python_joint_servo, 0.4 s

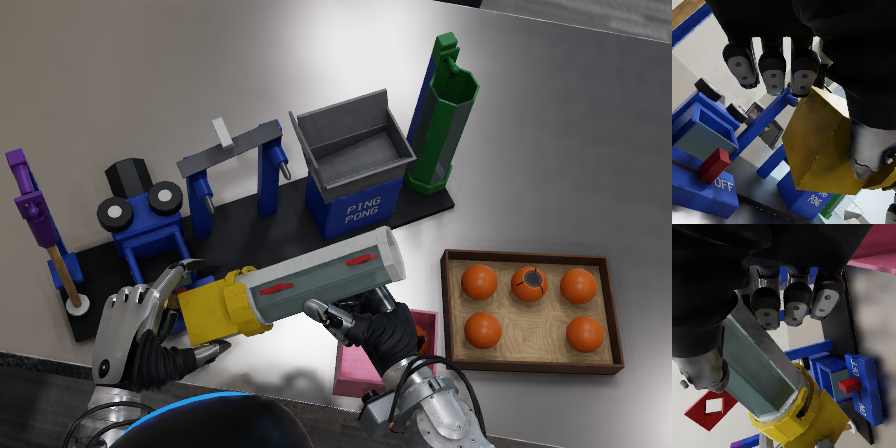R joints 10 -20 -1 -35 39 13 -6, 267 -132 153, 51 69 51, -85 31 42, 46, tips 8 -74 140, 8 -139 138, 15 -88 86, 26 -93 78, 38 -100 70. L joints -15 11 -17 -21 39 1 -3, 291 -38 120, 11 -95 -30, 93 0 36, 64, tips -3 65 132, -2 152 131, 11 95 81, 26 99 78, 41 103 69. Camera 2 12 865, 40 -24 -89, -34 -94 9
right.servo_j([0.167, -0.354, -0.020, -0.614, 0.685, 0.227, -0.097])
right.gripper.move(0.046)
right.move_thumb(0.008, -0.074, 0.140)
right.move_index(0.008, -0.139, 0.138)
right.move_middle(0.015, -0.088, 0.086)
right.move_ring(0.026, -0.093, 0.078)
right.move_little(0.038, -0.100, 0.070)
left.servo_j([-0.255, 0.191, -0.294, -0.366, 0.679, 0.024, -0.054])
left.gripper.move(0.064)
left.move_thumb(-0.003, 0.065, 0.132)
left.move_index(-0.002, 0.152, 0.131)
left.move_middle(0.011, 0.095, 0.081)
left.move_ring(0.026, 0.099, 0.078)
left.move_little(0.041, 0.103, 0.069)

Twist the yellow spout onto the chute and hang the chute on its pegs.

right.servo_j([0.168, -0.351, -0.027, -0.615, 0.686, 0.215, -0.102])
right.gripper.move(0.000)
right.move_index(0.008, -0.138, 0.138)
left.servo_j([-0.253, 0.194, -0.293, -0.368, 0.676, 0.029, -0.059])
left.gripper.move(0.071)
left.move_thumb(-0.003, 0.064, 0.132)
left.move_index(-0.003, 0.153, 0.130)
